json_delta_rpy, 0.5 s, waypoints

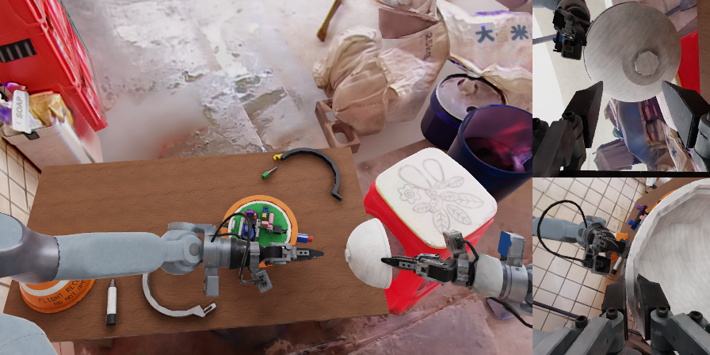R 307 -235 647, 30 94 -17, 49 -31 -82, 10. L 339 -96 611, -5 -99 -14, 20 13 -97, 48. Camera 103 31 1381, 50 -4 -87, -8 -100 0

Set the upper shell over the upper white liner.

{"right": {"position": {"x": -9.4, "y": 4.9, "z": 3.2}, "rotation": {"roll": 4.1, "pitch": 0.4, "yaw": -0.3}, "grip": 0.00}, "left": {"position": {"x": -7.9, "y": -9.6, "z": -10.4}, "rotation": {"roll": -3.6, "pitch": 1.3, "yaw": -1.5}, "grip": 0.49}}
